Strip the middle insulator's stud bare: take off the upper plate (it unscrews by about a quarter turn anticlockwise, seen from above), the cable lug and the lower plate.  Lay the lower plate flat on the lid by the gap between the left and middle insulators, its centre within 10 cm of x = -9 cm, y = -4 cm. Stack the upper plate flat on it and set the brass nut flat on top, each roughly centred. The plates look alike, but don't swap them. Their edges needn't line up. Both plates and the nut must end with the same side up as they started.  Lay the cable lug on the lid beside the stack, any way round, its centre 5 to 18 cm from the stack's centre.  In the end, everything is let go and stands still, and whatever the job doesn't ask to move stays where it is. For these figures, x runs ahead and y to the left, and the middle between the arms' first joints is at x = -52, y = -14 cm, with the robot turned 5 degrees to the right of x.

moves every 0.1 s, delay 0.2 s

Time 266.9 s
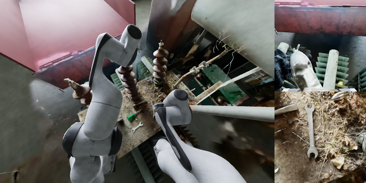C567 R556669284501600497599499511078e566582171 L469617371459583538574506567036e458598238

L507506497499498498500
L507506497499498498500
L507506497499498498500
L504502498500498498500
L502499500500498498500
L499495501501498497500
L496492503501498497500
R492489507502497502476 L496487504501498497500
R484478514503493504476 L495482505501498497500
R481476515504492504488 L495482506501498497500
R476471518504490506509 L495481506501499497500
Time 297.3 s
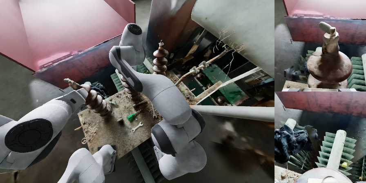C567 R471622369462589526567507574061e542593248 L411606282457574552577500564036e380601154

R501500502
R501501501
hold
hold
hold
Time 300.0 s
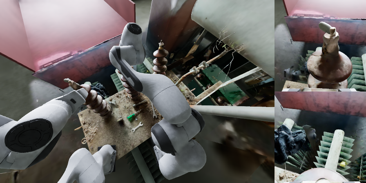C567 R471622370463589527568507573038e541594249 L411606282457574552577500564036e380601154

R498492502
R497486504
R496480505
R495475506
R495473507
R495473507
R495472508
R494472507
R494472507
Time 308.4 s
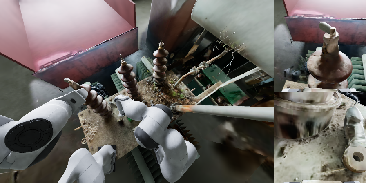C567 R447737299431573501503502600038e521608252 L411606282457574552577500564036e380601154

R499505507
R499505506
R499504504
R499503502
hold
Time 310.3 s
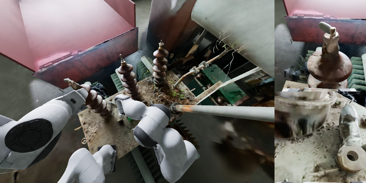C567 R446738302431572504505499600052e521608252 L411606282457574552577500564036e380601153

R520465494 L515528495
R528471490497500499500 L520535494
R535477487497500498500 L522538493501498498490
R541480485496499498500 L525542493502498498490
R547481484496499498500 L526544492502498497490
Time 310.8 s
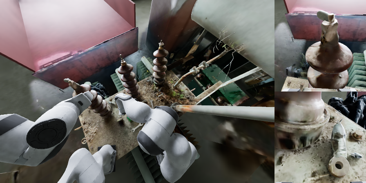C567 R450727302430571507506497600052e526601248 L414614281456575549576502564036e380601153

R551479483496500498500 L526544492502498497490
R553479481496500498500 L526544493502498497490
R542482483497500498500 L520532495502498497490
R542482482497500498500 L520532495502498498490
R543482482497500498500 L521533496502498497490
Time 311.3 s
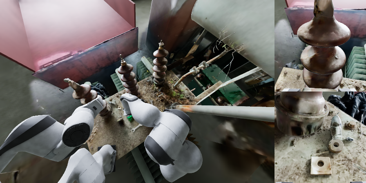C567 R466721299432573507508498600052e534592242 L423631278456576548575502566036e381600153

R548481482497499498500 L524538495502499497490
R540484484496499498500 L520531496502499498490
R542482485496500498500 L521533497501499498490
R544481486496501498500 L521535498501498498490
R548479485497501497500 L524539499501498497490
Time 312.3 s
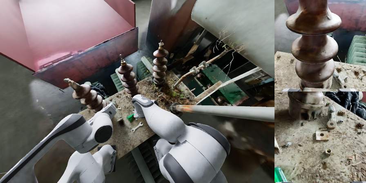C567 R493711294436576509511498599052e549581227 L435655275456578545574502568036e387593158

R540481491497502497500 L519534506
R542480492497502497500 L520536508503500499490
R546478493496502496500 L522541509503500498490
R538482493497502497500 L518534507
R539481493497503496500 L518536508
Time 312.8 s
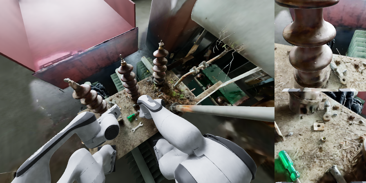C567 R507704295439578510513498599052e556578218 L440668275456578544572502569036e393587164

R541481493497503495500 L519537510502500498490
R545479495496503495500 L521541511
R537483494497503496500 L519533510
R538482495497503496500 L519535512501500499490
R540482494497503495500 L520536515
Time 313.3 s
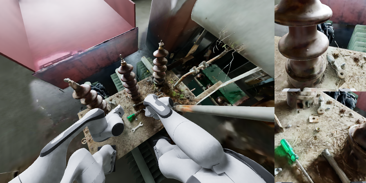C567 R520697297442581511517498599052e562576209 L444681277456579543571502570036e403580175

R545480495497503495500 L521539518502500498490
R536484494497503496500 L519531517
R525490492497502497500 L519534518
R513496490497501497500 L520537520
R507501489497501497500 L521541522503501498490
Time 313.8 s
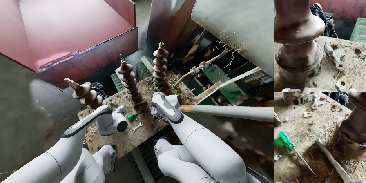C567 R532690299444582513520498598052e565576202 L447694280456580541570503571036e416576190

R505502490497500496500 L521546523
R505502490497500497500 L522548524502500498490
R505502491497500497500 L521546523
R504501492498501497500 L519535520
R503499494 L518529518
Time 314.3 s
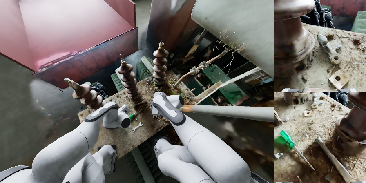C567 R533691298445583512520499598052e566576200 L451710285456581540569502572036e431577206

R502499497 L517523516503501499490
R501499499 L516518515503501498490
L516515513503502498490
L515513512503502497490
L515511511504502497490
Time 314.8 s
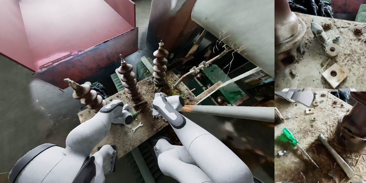C567 R534690296447584511521500598052e566576198 L453720288455581538568504573036e442581218

L514509510504502498490
L513508509504502498490
L514508509503502498490
L514507509503502497490
L514505508503502498490
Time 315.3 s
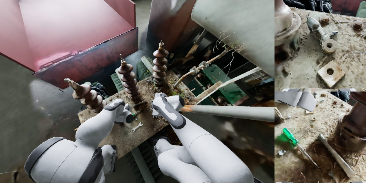C567 R534690296447584511521500598052e566576198 L454724290455581538568504573036e447584222

L513502507504502498490
L513500506504502498490
L513498505504502497490
L513498505504502497490
L513497505504502497490
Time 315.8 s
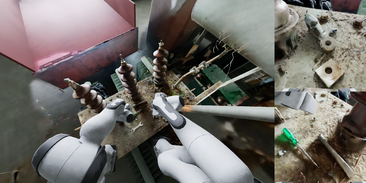C567 R534690296447584511521500598052e566576198 L454726291455581537568504574036e448585223

L510498504503502498490
L506499503
L502500502
hold
L498500501
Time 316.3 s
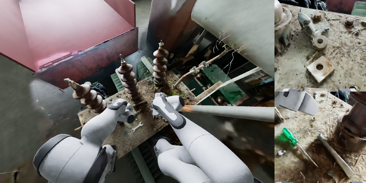C567 R534690296447584512521499598052e566576198 L458725292458581541569500572036e449585223

hold
hold
hold
hold
R500499502
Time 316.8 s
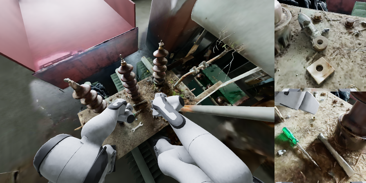C567 R534691296447584511521500598052e566576198 L458725292458581541569500572036e449585223

R500499502
R500499501
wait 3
L491503508504500505490
L483506516508500509490
L474509524512499512490
L472512527513499514490
L480511521510499511490
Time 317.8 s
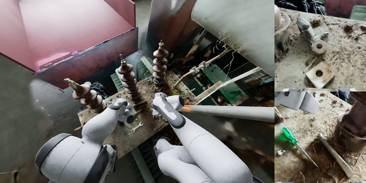C567 R534691296447584512521500598052e566576198 L454726295454576546570500571036e451586225

L486512517508499509490
L490512514507499507490
L492512511506499505490
L493513508505499504490
L495513506504499503490
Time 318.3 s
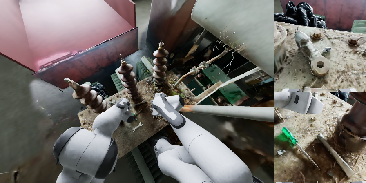C567 R534691296447584512521500598052e566576198 L448730301447567552570501571036e457592230

L496511505503499502490
L497509504503499502490
L498508503503499501490
L499508503
L500509502
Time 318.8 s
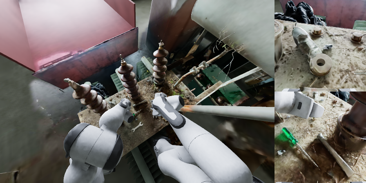C567 R534691296447584512521500598052e566576198 L447735301446566552570501572036e460595233

L500507502
L501505502
L501503502
L502501502
hold
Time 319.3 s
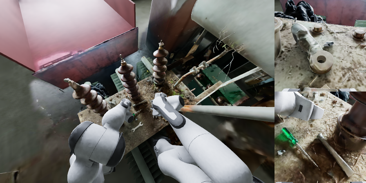C567 R534691296447584512521500598052e566576198 L447737302445565553570501572036e462597234

hold
hold
hold
hold
hold
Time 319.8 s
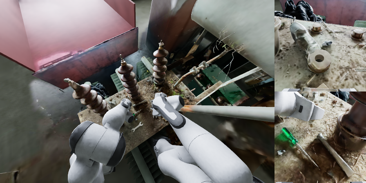C567 R534691296447584512521500598052e566576198 L448737302446565553569499572036e462598235

hold
hold
hold
hold
L499500500499500500514
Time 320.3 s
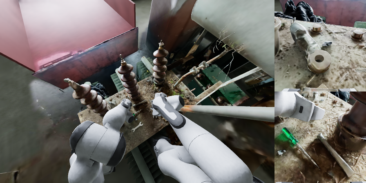C567 R534691296447584511521500598052e566576198 L447737302445564554569500572036e463598235

L499500500499500500511
L499500500499500500509
hold
hold
hold
hold
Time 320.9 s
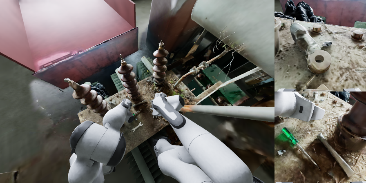C567 R534691296447584511521500598052e566576198 L447737302445564553569500572045e463598235

hold
L502489498
L503479497
L506469495
L509460493
L521467489496501495492
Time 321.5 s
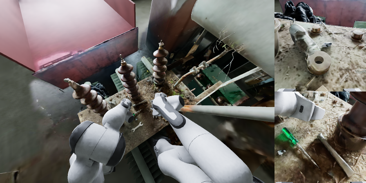C567 R534691296447584511521500598052e566576198 L448736303445564554570500571045e461596234

L532478484492503492492
L529488483492503492500
L529498483491503492505
L525504485491502493500
L524506487491502493500
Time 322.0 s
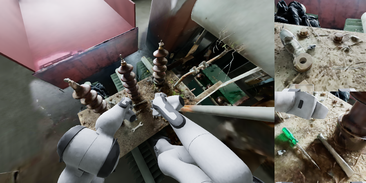C567 R534691296447584511521500598052e566576198 L457729303452570553574500568036e458592230

L521506490493502494500
L514504494495501495500
L511505496496500496500
L510507497496499497500
L510508497496499497500
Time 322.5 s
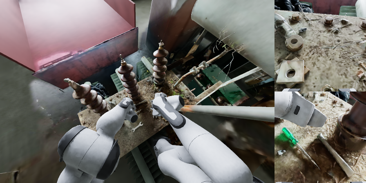C567 R534691296447584511521500598052e566576198 L464731300458576550576500565036e458592230

L510510498496499497500
L510511498496500497500
L510511498496500497500
L508510498496499498500
L506508498497499498500
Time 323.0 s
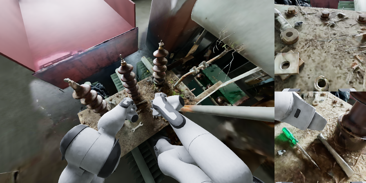C567 R534691296447584511521500598052e566576198 L467733299460578548577499564036e459593230

L504505498497499498500
L503504498498499498500
L503503498
L503502499
L502502499
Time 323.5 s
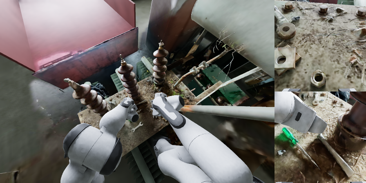C567 R534691296447584511521500598052e566576198 L468735299461579548577500564036e460594231

hold
hold
hold
hold
hold
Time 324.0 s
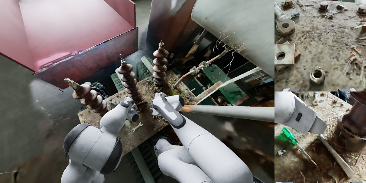C567 R534691296447584511521500598052e566576198 L469735299461580546576500565036e460594232

hold
L494499506
L488500511
L484500515
L483500515
L486501514
L491501509
L496503506
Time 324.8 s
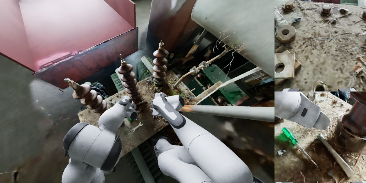C567 R534691296447584511521500598052e566576198 L464735303461580545575500566036e459595233

L498506504
L498508503
L498507503
L498507503
L499506503
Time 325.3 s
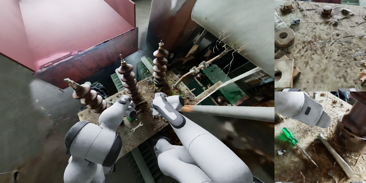C567 R534691296447584511521500598052e566576198 L463737304461580544576501565036e459596235

L499505502
L499504502
L499503502
L500501502
hold
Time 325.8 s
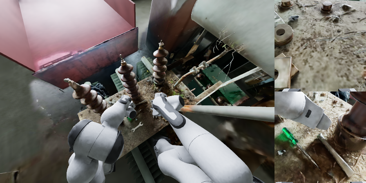C567 R534691296447584511521500598052e566576198 L463739304460580544576502565036e460598236

hold
hold
hold
hold
hold
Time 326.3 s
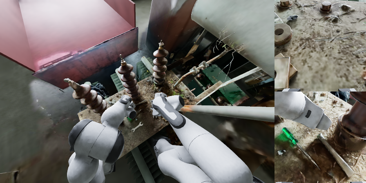C567 R534691296447584511521500598052e566576198 L463739305461580546576500565036e460598237

hold
hold
hold
L500500499500500500494
L500500499500500501494
L500500499500500501489
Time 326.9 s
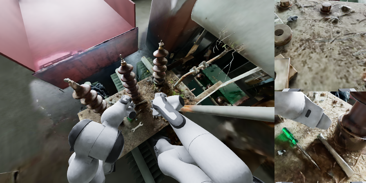C567 R534691296447584511521500598052e566576198 L463739305461580546576500565031e460598237

L500500499500500501489
L500500499500500501489
L500500499500500501491
L500500499500500501494
L500500499500500501494
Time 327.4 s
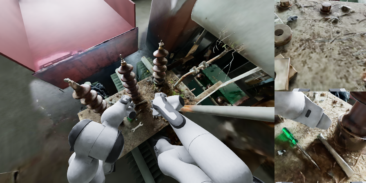C567 R534691296447584511521500598052e566576198 L463739305461580546576500565018e460598237

L500500499500500501504
hold
hold
hold
hold
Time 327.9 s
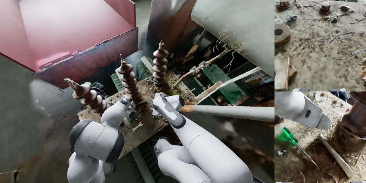C567 R534691296447584511521500598052e566576198 L463739305461580546577500564018e461598236

L503490495
L508480490
L508469486
L506459483
L488460485
L470464488
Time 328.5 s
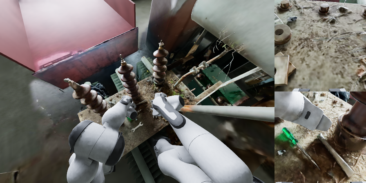C567 R534691296447584511521500598052e566576198 L465736304460579546576501565018e460596234

L466473491
L461483494
L464491496499501498500
L471495497498502497500
L478500497499501496500
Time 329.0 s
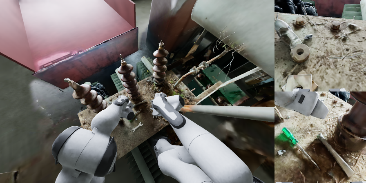C567 R534691296447584511521500598052e566576198 L455730302458578546576502565018e454591230

L485504497499501495500
L491504496500501495500
L495508496499500496500
L498510496499500497500
L499512497499500497500
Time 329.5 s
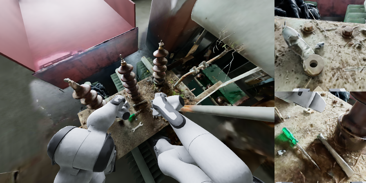C567 R534691296447584511521500598052e566576198 L448731302459578547576502565018e452591232

L500512498499500496500
L502512500499501496500
L503512502500501496500
L503511503500501497500
L503508503500501497500
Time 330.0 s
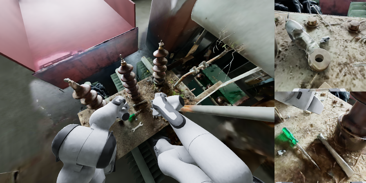C567 R534691296447584511521500598052e566576198 L447734301458579546576502565018e454593234

L504506503500501496500
L505503503500501496500
L505502503500501496500
L505501503499501496500
L505502502499501496500
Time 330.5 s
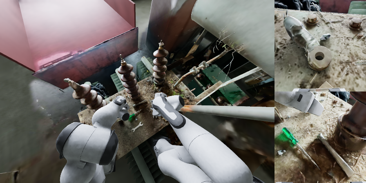C567 R534691296447584511521500598052e566576198 L447736301458578546576502565018e455594235

L503501502499500497500
L501501502
hold
hold
hold
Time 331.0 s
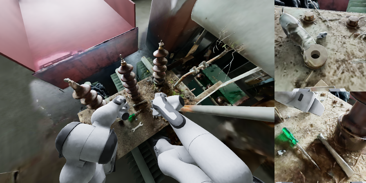C567 R534691296447584511521500598052e566576198 L448736302461580546576500565018e454594236

hold
hold
L500500500500501500523
L499500500500501500523
L499500500500500500516
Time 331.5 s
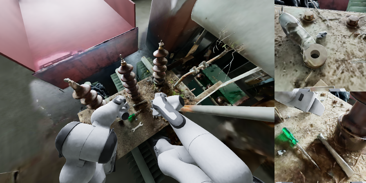C567 R534691296447584511521500598052e566576198 L448736302461580546576500565025e454594236

hold
hold
hold
hold
hold
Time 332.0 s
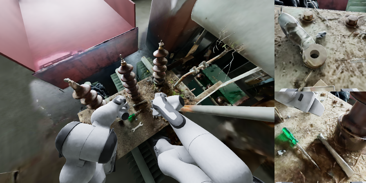C567 R534691296447584511521500598052e566576198 L448736302461580546577500564040e453594235

L499490500
L500480500
L501471499
L502462497
L505455489
L508451479
L515448466
L521447456
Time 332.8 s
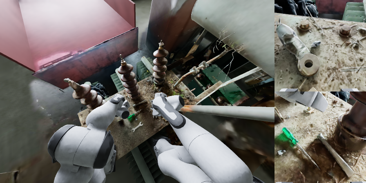C567 R534691296447584511521500598052e566576198 L450728304462580546576499565040e449589230

L517459460
L510472468
L501484476
L496492483498500503500
L495495486498500503500
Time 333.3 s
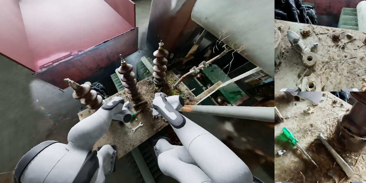C567 R534691296447584511521500598052e566576198 L456716297464580547576497564040e442582219

L496496487498500503500
L498495489
L500494492
L501494495
L501496498
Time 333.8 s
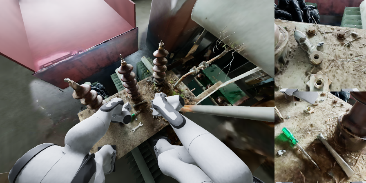C567 R534691296447584511521500598052e566576198 L455716294461580546576500565040e441581217

hold
hold
L500502502
L500503502
L500503502
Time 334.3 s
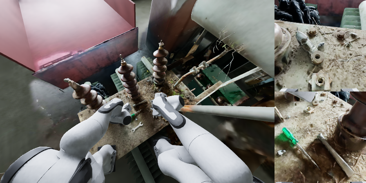C567 R534691296447584511521500598052e566576198 L455714293461580546577500564040e439580215

L500503502
L500503502
L500503502
L500503502
L500503502
L500502502
L500502502
L500502502
L501501502
L501500502
L501500502
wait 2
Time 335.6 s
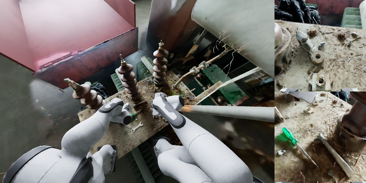C567 R534691296447584511521500598052e566576198 L455715293461580546577500564040e440580216

hold
hold
hold
hold
hold
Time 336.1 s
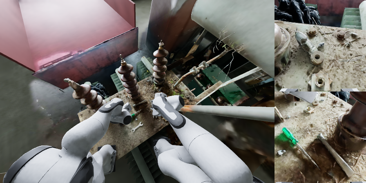C567 R534691296447584511521500598052e566576198 L455715293461580546577500564040e440580216

hold
hold
hold
hold
hold
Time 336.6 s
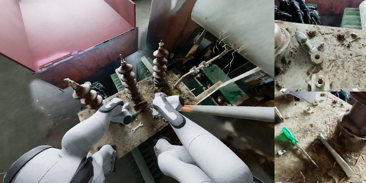C567 R534691296447584511521500598052e566576198 L455715293461580546577500564040e440580216

hold
hold
